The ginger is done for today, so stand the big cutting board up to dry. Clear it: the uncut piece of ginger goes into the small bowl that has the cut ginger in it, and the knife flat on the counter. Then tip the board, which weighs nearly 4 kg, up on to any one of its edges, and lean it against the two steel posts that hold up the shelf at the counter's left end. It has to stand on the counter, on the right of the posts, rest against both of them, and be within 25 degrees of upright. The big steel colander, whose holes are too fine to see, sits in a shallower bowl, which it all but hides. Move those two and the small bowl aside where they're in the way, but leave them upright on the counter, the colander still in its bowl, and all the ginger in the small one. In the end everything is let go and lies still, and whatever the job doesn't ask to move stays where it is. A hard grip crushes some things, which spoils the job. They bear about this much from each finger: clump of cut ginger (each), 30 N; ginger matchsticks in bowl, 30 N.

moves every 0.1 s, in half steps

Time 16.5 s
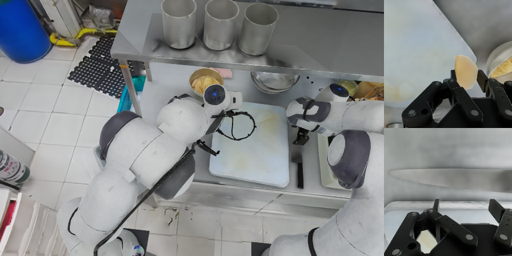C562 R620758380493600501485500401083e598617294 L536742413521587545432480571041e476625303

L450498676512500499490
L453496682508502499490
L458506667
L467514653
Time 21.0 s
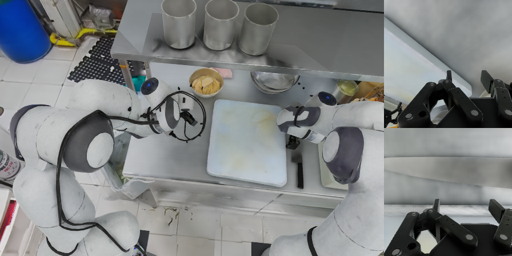C562 R612767379493600503486502401083e597620298 L501744390543589513440517578054e434613305

R366506469494504500500 L380504360453488485500
R359504466494504500500 L366502367453484487500
R359500464496506500500 L361500376453480487500
R365498461496506500500 L365498383455480485500
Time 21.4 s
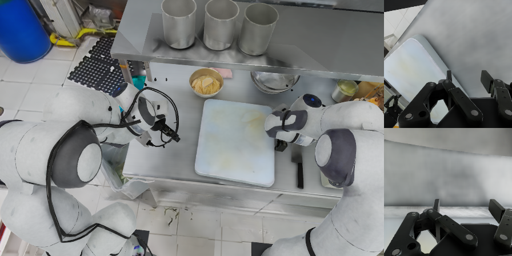C562 R599768377493600502484501401084e592619297 L481747369550586490437544564054e430608294

R369496463496506500500 L368498387455480485500
R373496463496506500500 L370498393455478483500
R375496465496506500500 L374500395459480483500
R375494467498506500500 L374502395463484485500
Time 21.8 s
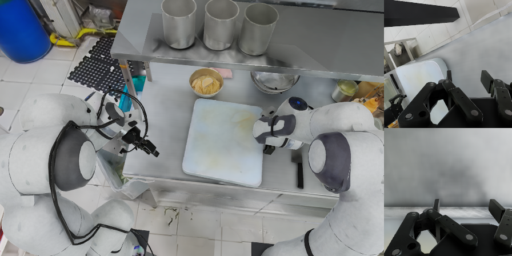C562 R586769373493600502482500402084e588617296 L461747350558577473435564542054e428606289

R375496467498508500500 L376500394471486488500
R373494467498508500500 L380498396475488490500
R373494467498508500500 L397498409483490491500
R373494469500508500500 L410496422487492493500
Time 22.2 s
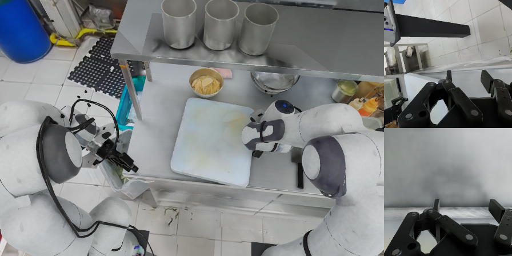C562 R573769370493600501478500402084e583616295 L442748333564568464436573525054e422606288

R374492471500508500500 L440504450496496494500
R376492473500508500500 L464514474
R376490475500508500500 L487512493506502496500
R376490475502508500500 L498510504508504495500
